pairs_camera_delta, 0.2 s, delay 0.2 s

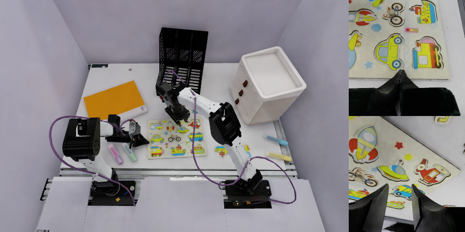R 37 32 1026, 2 42 91, 79 -57 24, 34. L -138 132 1007, 96 9 26, 9 80 -60, 0. Camera 957, -2 -50 -86

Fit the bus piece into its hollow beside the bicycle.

R: position x=+40 y=-52 z=+5 rotation rx=+0.4 ry=-9.5 rz=-21.1 grip=-5 | L: position x=-4 y=+9 z=+6 rotation rx=-1.5 ry=-2.9 rz=+1.7
